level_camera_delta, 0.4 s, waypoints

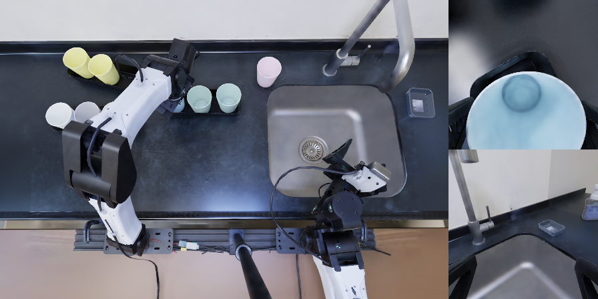R 342 582 127, 62 9 78, 78 6 -62, 94. L -168 694 340, -24 94 25, 53 -9 85, 93. Camera 763, -1 97 24, 100 1 0

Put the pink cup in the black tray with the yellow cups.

R500501500500500500500 L514407501505509501501
